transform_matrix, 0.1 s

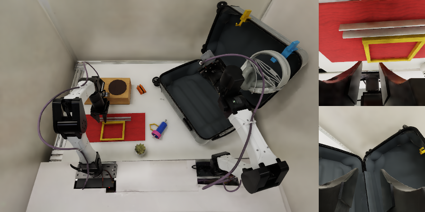R 376 -237 397, 97 23 -3, 20 -74 64, 41. L 263 303 71, -14 -3 -99, -1 -100 3, 31. Camera -180 5 950, 52 -2 -86, -2 -100 2
right matrix: -0.127 0.197 0.972 0.376 0.631 -0.740 0.232 -0.237 0.765 0.643 -0.030 0.397; gripper: 0.041
left matrix: 0.990 -0.006 -0.143 0.263 -0.011 -0.999 -0.032 0.303 -0.143 0.033 -0.989 0.071; gripper: 0.031

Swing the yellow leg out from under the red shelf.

right matrix: -0.157 0.339 0.928 0.379 0.555 -0.747 0.367 -0.197 0.817 0.572 -0.071 0.397; gripper: 0.042
left matrix: 0.986 0.011 -0.166 0.258 0.009 -1.000 -0.010 0.308 -0.166 0.008 -0.986 0.075; gripper: 0.032
